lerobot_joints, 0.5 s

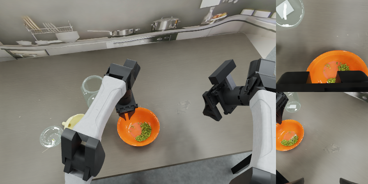R joints -29 89 88 -68 -37 -57, 318 -314 213, 55 38 -74, 58 -82 1, 74. L joints -30 138 138 -84 -4 -36, 384 -20 104, 13 0 -99, 10 -100 1, 12. Camera -1 2 824, 57 -10 -82, -17 -99 0
{"right_j1.pos": -29.2, "right_j2.pos": 88.6, "right_j3.pos": 88.1, "right_j4.pos": -67.7, "right_j5.pos": -37.3, "right_j6.pos": -57.1, "right_grip.pos": 100, "left_j1.pos": -30.4, "left_j2.pos": 138.1, "left_j3.pos": 138.2, "left_j4.pos": -83.7, "left_j5.pos": -3.8, "left_j6.pos": -35.9, "left_grip.pos": 16}

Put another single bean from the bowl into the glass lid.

{"right_j1.pos": -29.2, "right_j2.pos": 88.6, "right_j3.pos": 88.1, "right_j4.pos": -67.7, "right_j5.pos": -37.3, "right_j6.pos": -57.1, "right_grip.pos": 100, "left_j1.pos": -32.9, "left_j2.pos": 140.8, "left_j3.pos": 139.5, "left_j4.pos": -82.3, "left_j5.pos": -5.2, "left_j6.pos": -42.5, "left_grip.pos": 15}
